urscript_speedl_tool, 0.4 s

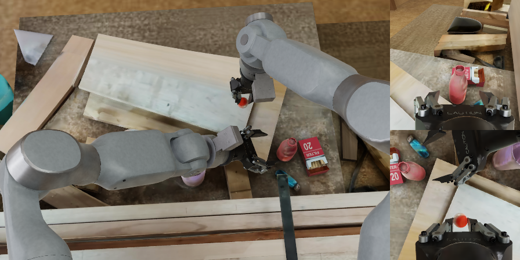R 124 1132 496, -5 100 2, -100 -5 -8, 27. L 195 1181 387, 73 64 25, 32 0 -95, 76. Camera 1297, 0 94 35, 100 0 0

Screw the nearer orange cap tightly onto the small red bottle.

speedl(in_tool([0.115, -0.108, -0.008, 0.02, -0.04, -1.54]), a=5) # right
rq_move(255) # right
speedl(in_tool([0.001, 0.001, 0.000, 0.00, 0.00, 0.00]), a=5) # left
rq_move(66) # left
